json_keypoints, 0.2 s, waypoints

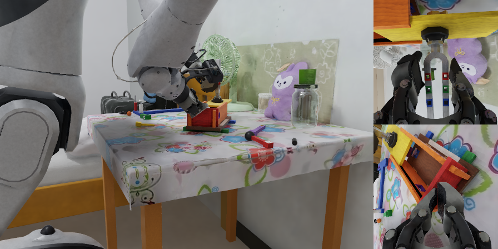R 376 -46 73, 76 41 -50, 3 -79 -62, 0. L 526 134 124, 52 -46 -72, 68 73 3, 38. Camera -22 -813 207, 41 89 -20, 91 -42 0
{"right": {"points": [284.8, -95.6, 132.7, 376.1, -38.0, 79.3, 376.6, -53.7, 66.9]}, "left": {"points": [463.6, 188.4, 210.8, 545.7, 154.7, 125.0, 506.0, 112.4, 123.2]}}

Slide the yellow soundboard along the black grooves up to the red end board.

{"right": {"points": [285.0, -97.0, 132.1, 375.7, -37.9, 79.2, 376.4, -53.6, 66.7]}, "left": {"points": [448.1, 171.7, 210.4, 526.9, 133.6, 124.9, 494.2, 99.2, 123.3]}}
